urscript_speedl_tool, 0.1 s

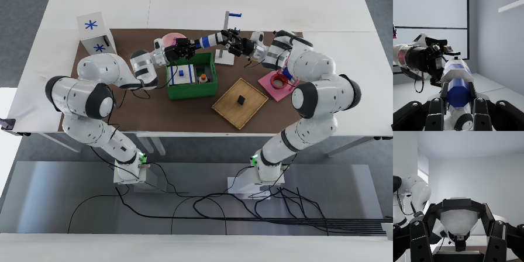R 128 762 753, -88 -47 -4, -6 3 100, 62. L 13 802 749, 92 -37 9, -37 -93 -2, 29. Camera 1193, 1 93 36, 100 -1 0

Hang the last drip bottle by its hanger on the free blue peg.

speedl(in_tool([0.000, 0.000, 0.000, 0.00, 0.00, 0.00]), a=5) # right
rq_move(192) # right
speedl(in_tool([0.000, 0.000, 0.000, 0.00, 0.00, 0.00]), a=5) # left
rq_move(82) # left
